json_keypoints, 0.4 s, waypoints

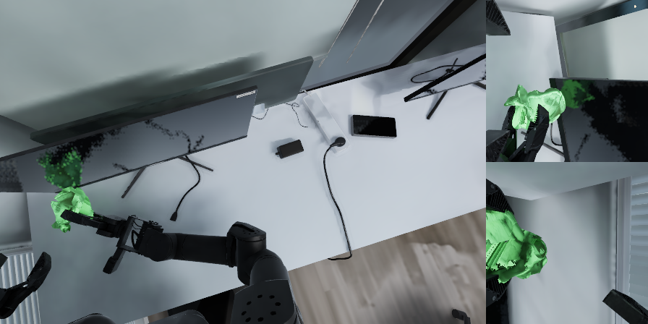R 350 271 123, 57 82 8, -5 -7 100, 65. L 271 336 197, 80 -21 -56, -25 -97 1, 108. Camera 198 -231 871, 20 -7 -98, -28 -96 1
{"right": {"points": [281.8, 172.8, 113.0, 351.7, 274.1, 80.5, 347.7, 268.4, 165.1]}, "left": {"points": [174.9, 361.3, 264.2, 254.7, 274.0, 197.1, 286.7, 397.9, 196.0]}}

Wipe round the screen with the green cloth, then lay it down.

{"right": {"points": [287.1, 172.8, 115.3, 355.5, 273.0, 101.6, 353.7, 270.2, 146.5]}}
